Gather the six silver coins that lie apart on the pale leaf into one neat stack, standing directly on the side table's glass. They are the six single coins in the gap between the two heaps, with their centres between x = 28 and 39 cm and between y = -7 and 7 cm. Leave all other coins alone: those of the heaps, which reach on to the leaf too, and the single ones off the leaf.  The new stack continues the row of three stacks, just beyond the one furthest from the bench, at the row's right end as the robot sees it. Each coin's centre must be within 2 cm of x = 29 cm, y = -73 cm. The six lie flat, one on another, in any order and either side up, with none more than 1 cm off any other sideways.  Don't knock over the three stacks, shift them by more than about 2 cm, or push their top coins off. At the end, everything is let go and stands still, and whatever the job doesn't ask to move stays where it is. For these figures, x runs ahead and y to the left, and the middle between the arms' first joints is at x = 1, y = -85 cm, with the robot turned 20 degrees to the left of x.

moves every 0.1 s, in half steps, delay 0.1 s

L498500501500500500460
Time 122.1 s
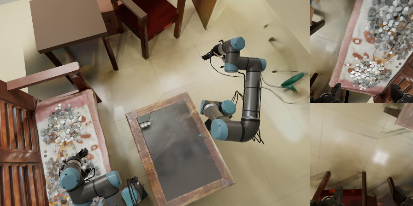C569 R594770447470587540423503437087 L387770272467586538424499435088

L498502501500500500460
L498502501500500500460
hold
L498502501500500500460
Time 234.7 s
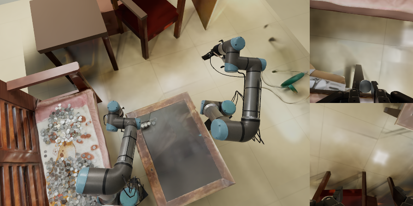C569 R594770447470587540423503437087 L443849350501600502457498590023

L749456491497512499490
L749456473498512501490
L695464475498510501490
L696464463498510501490
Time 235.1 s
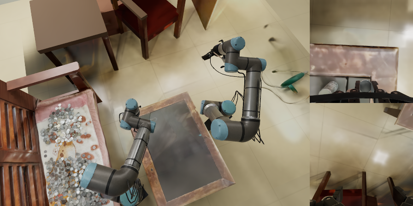C569 R594770447470587540423503437087 L469845350501600501461499592023

L677466457498508501490
L660470455498508501490
L627476461498506501490
L585482472
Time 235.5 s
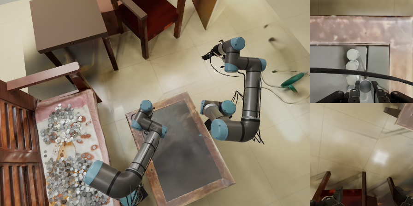C569 R594770447470587540423503437087 L493840345500600500465500594023

L550490482
L525494491
L512496496
L505496497
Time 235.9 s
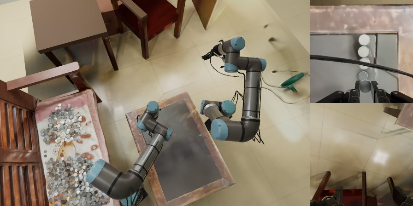C569 R594770447470587540423503437087 L499839343500600500466500594023

hold
hold
hold
hold
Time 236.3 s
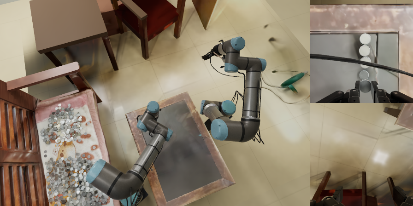C569 R594770447470587540423503437087 L499839342500600500466500594023

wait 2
L499532503
L499590503
L498620501
L497610499
L496580497
L496548497
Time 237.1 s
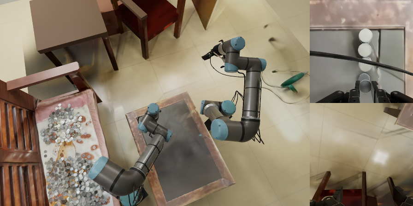C569 R594770447470587540423503437087 L499849343500600500466500594023

L497526499
L499512498
hold
L500496500
